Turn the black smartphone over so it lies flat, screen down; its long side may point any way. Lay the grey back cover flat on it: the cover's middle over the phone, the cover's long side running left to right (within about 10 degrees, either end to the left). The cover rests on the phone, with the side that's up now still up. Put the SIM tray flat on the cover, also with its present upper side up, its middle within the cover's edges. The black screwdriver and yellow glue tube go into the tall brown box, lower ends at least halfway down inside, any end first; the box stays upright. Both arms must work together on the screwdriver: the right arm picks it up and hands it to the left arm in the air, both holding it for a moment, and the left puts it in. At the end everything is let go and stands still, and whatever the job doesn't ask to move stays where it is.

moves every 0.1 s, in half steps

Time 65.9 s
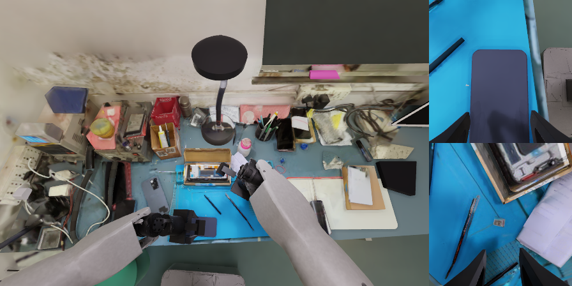C565 R523668287493600504549500587032e570592188 L481679252553584496494499400058e374586195 E500563

L498496506
L498496506
L498496504
L498496504
L500498502
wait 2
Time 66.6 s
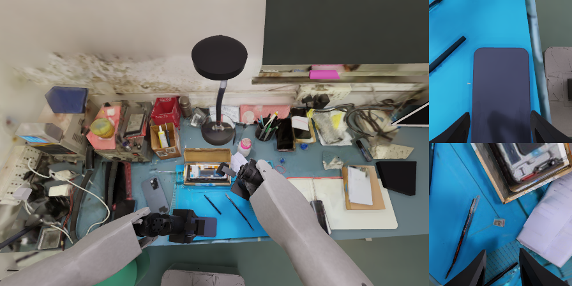C565 R523668287493600504549500587032e570592188 L481679253553585497494500400058e373586195 E500563

L486482507500500500532
L473464516500500500532
L454464527500478500520
L444468538500454500500
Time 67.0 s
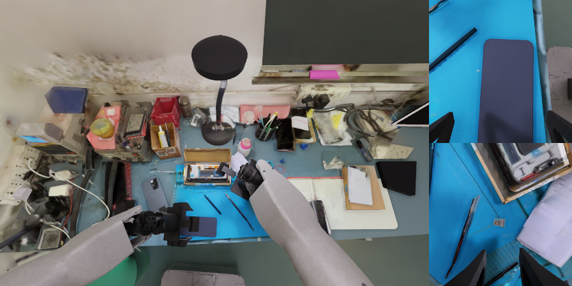C565 R523668287493600504549500587032e570592188 L475674258553585503504501400089e369585193 E500563

L444484536500436500500
L447506510494430500500
L449522491492428499500
L456518495492426497500e517550399
